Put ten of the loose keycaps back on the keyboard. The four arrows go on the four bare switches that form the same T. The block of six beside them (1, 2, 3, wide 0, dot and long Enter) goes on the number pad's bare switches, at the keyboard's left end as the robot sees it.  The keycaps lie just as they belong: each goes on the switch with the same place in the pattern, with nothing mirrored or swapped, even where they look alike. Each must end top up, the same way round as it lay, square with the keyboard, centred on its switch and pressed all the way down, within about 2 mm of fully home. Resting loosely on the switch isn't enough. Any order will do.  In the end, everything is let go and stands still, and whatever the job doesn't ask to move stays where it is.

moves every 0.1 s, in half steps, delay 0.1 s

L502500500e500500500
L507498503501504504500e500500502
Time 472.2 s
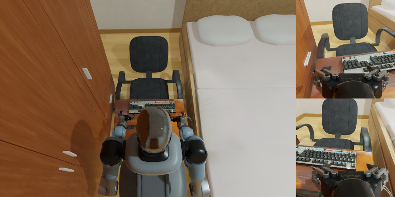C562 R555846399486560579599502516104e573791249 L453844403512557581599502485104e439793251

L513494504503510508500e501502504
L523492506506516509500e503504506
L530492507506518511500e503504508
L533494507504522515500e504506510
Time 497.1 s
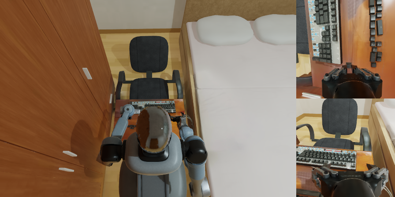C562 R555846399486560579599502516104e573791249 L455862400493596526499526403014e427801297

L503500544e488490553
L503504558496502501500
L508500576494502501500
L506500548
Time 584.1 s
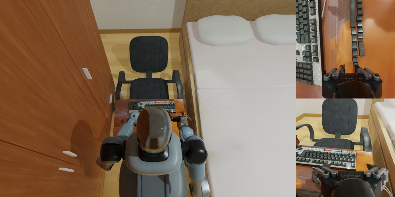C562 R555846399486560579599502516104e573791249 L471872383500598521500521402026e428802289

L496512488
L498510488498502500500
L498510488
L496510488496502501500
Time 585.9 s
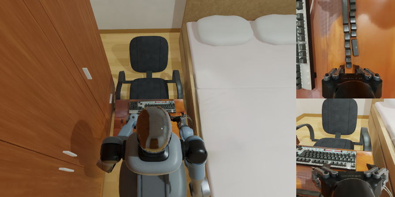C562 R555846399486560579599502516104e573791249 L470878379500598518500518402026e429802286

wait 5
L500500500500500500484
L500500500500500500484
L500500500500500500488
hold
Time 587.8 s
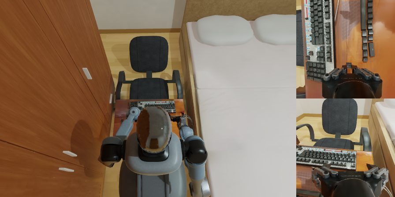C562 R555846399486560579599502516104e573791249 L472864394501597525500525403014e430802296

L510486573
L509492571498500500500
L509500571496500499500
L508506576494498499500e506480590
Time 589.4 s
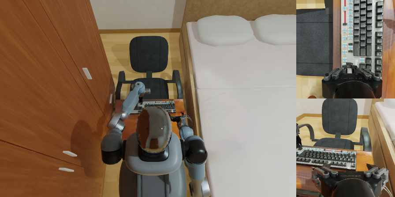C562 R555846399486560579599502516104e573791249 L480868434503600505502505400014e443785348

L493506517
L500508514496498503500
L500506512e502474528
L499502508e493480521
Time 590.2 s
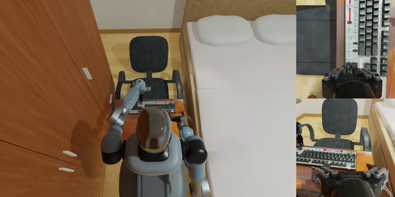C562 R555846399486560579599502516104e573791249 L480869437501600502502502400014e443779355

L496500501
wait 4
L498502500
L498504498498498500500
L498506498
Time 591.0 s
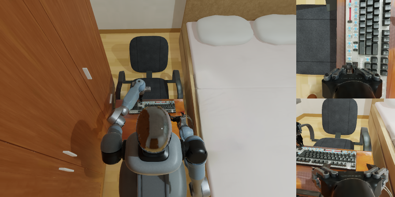C562 R555846399486560579599502516104e573791249 L479870437500600502503502400014e443779355

L502506500
L502508500e487490508
L502508498e485488508
L496506501
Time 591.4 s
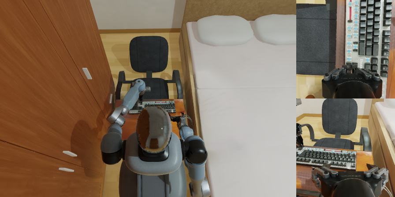C562 R555846399486560579599502516104e573791249 L479871437501600501504501400014e443778356

L500508500
L500510498
L500510498
L500506498e490494504
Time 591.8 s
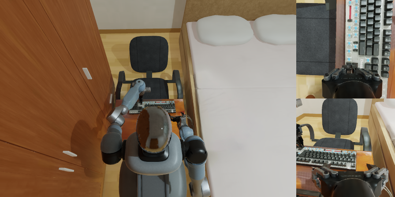C562 R555846399486560579599502516104e573791249 L479872437500600502504502400014e442777356

Le490494504
L498504500
hold
hold
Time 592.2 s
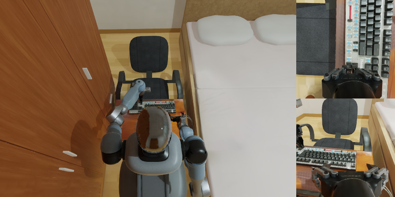C562 R555846399486560579599502516104e573791249 L479872437500600501504501400014e441777357

hold
hold
hold
L500502500e498502498
L500500500e498502498
Le498502498
Le498502498
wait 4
L500500500500500500514
hold
hold
L502500498500500498494
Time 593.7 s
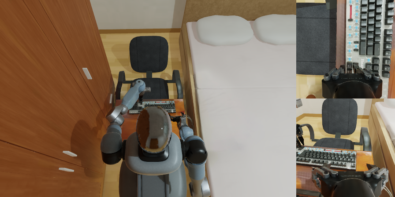C562 R555846399486560579599502516104e573791249 L479872438500600502504502400025e441777357

L501500496500500498492
L499500496500500500494
hold
hold
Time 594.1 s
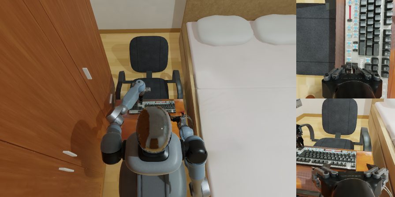C562 R555846399486560579599502516104e573791249 L479873437500600502504502400019e441777357

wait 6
L500494500e498498502
L500478500e490496502
L502472500e488496502
L502482502e494496503
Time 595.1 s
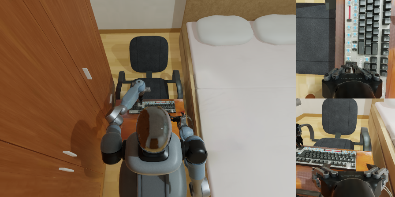C562 R555846399486560579599502516104e573791249 L479870437500600502504502400019e440777357

L502494502
hold
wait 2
L504486475511496504506
L508476448522492509506
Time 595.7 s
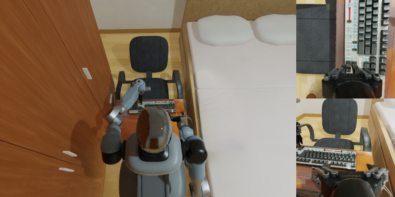C562 R555846399486560579599502516104e573791249 L478868436499600504505504400019e438778355

L518482447519498507500
L522484444514504502500
L513480439514502498500
L510482423514502496500
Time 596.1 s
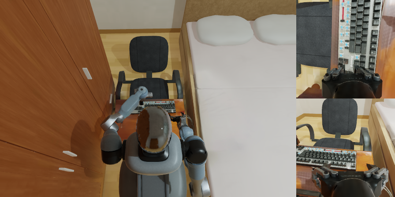C562 R555846399486560579599502516104e573791249 L479864427493598517506517402024e431786342

L508486422512504496500
L504488422510506496500
L500490425508506497500
L496496426506506497500e488526413
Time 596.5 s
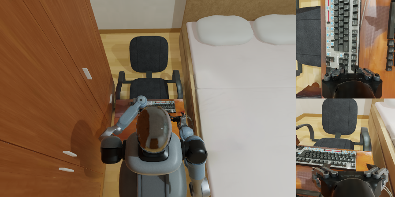C562 R555846399486560579599502516104e573791249 L479862412495597524504525403024e428796323

L496502426503506495500e496524412
L496508424499504496500
L491518431498504498500
L490530437498506498500e506512422
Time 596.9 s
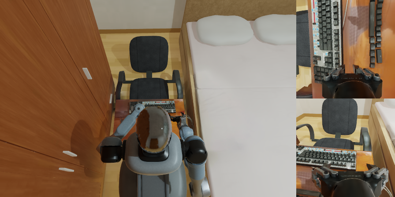C562 R555846399486560579599502516104e573791249 L478863397498597526501526403024e425800307

L491534441495506497500e518514420
L499524456495502497500
L496520472496502499500
L497522478496504499500
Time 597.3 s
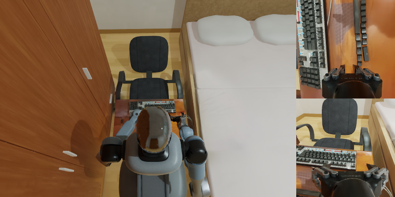C562 R555846399486560579599502516104e573791249 L476868387500597523497523403024e426801296

L494524477e519506469
L493522481496502501500e524508470
L501518480493500497500
L496514486
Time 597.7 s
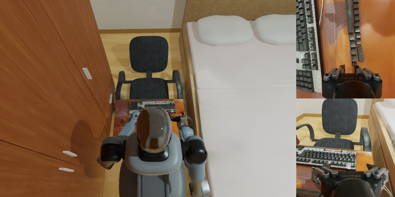C562 R555846399486560579599502516104e573791249 L476872383501598521495521402024e428802291

L498512488498500500500
L498514488498502500500
L498512488
L496512488496502501500
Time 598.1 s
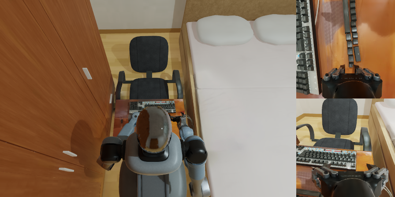C562 R555846399486560579599502516104e573791249 L476874381501598519495519402024e428802290

L497508492e509502493
L498504498e509502494
hold
hold
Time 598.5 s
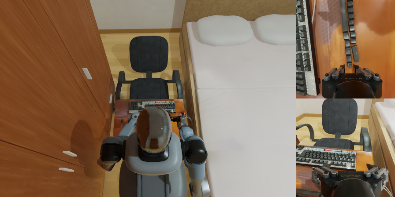C562 R555846399486560579599502516104e573791249 L475875380501598518494518402024e429802289

hold
L500506500500498498500
L500512500500496500500
L500514500
L502510500
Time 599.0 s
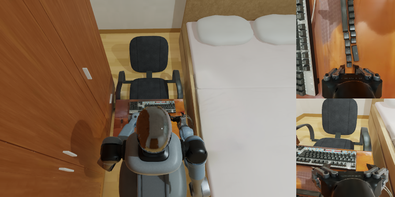C562 R555846399486560579599502516104e573791249 L475877380501598518496518402024e430802289

L500508500
L502508502
L502506502
hold
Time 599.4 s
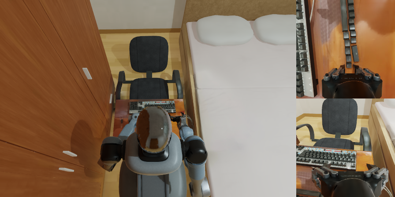C562 R555846399486560579599502516104e573791249 L475878380501598517496517402024e430802289

hold
hold
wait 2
L500500500500500500486
L500500500500500500486
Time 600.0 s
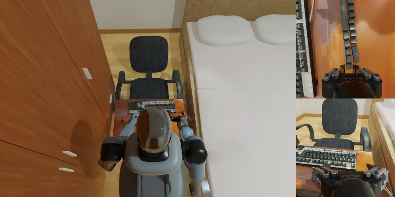C562 R555846399486560579599502516104e573791249 L475878380501598518496518402022e430802289

L500500500500500500489
hold
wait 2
L500486500504500499505
L502470498506500499500
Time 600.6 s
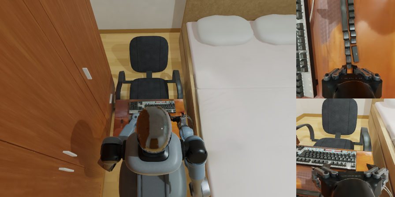C562 R555846399486560579599502516104e573791249 L475878380501598518496518402014e430802289

L503448530510498498500
L508432562510498498500
L509436580510498498500
L510450575508498499500
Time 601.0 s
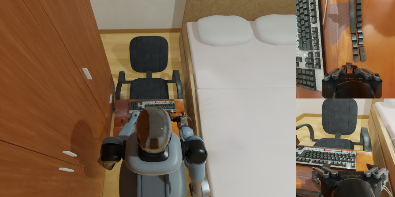C562 R555846399486560579599502516104e573791249 L476868387502597523497523403014e430802292

L506466564
L507478568
L508486574
L507492570498498500500
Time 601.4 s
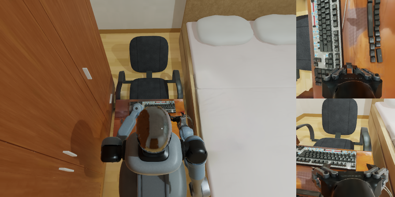C562 R555846399486560579599502516104e573791249 L479862401502597526497526403014e434802304

L507500570494496499500
L507506572492496499500e510478590
L505508572492498501500e502472591
L499512573490498504500
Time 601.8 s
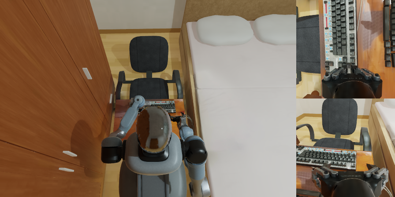C562 R555846399486560579599502516104e573791249 L481862415503597522499522402014e438800320

L503518568486498502500
L508518562486496500500
L501512542492496501500e500466565
L499514531490498502500e491464560
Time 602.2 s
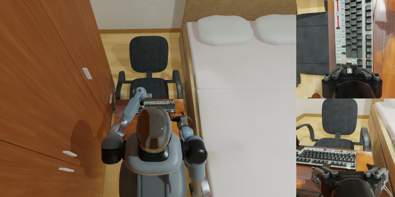C562 R555846399486560579599502516104e573791249 L484864427503599515500515401014e443794336

L491518530488498504500
L497514531490498504500
L501512522492498501500
L499512516492498501500e500468538
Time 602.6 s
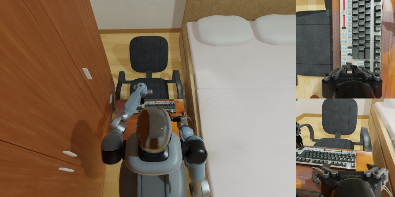C562 R555846399486560579599502516104e573791249 L484867433501600508501508400014e445787346

L498510514494498501500e494468537
L488506516497498505500
L492508513494498503500
L500508512494500501500
